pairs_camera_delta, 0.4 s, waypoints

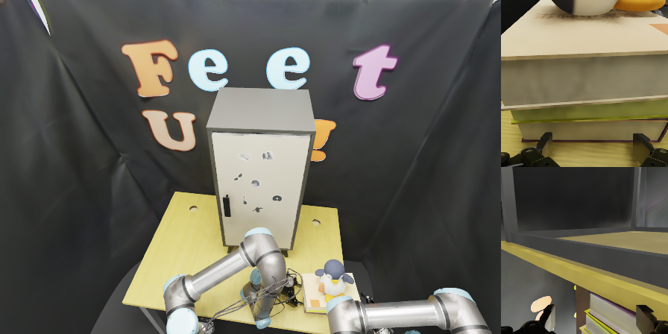R 575 715 1445, -58 -68 45, -81 41 -43, 88. L 277 692 1430, 81 48 34, -10 68 -73, 88. Camera 1500, -1 -73 -68

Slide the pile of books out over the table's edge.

R: position x=-3 y=-2 z=+0 rotation rx=+0.6 ry=-0.2 rz=+0.8 | L: position x=+4 y=+1 z=-1 rotation rx=+0.0 ry=-0.1 rz=+0.0 grip=-1
